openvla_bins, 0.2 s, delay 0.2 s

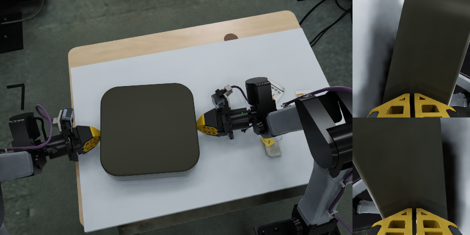R 65 21 866, -97 15 17, 23 54 81, 0. L -213 48 853, 90 -25 36, 15 -59 -79, 0. Camera 852, 0 -42 -91

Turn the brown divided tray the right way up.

137 132 96 150 116 137 0 147 135 89 155 139 137 0
